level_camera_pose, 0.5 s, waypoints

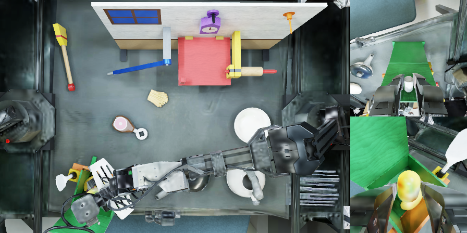R -200 703 -197, -65 67 -36, -50 -1 87, 35. L -232 643 -300, 10 92 37, -96 0 27, 16. Camera 868, 2 100 2, 100 -2 0
R450676201435567464450499587035 L442661175510592537404500527016

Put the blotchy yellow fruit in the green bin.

R449677200433564464451498587000 L442661175510592537404500528013
